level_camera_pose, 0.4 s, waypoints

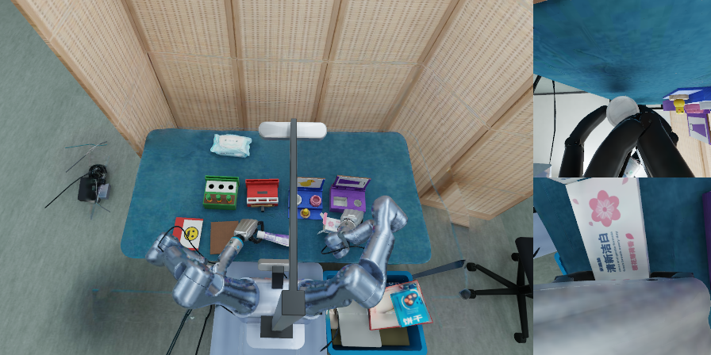R 348 1286 430, -12 98 -17, 36 21 91, 59, tips -11 90 124, -25 136 144, -25 80 84, -39 82 69, -57 80 62. L -18 1322 412, 83 53 -15, 19 -2 98, 30, tips 27 93 115, 56 117 140, 46 80 85, 53 84 62, 67 80 48. Camera 1366, 0 88 47, 100 0 0
R587821358488598483536521591059t500500500i500500500m500500500r500500500l500500500 L496830353583553485519498598030t500500500i500500500m500500500r500500500l500500500

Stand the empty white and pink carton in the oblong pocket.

R592808372459591497559529575051t500499501 L496830353584553485519498598014
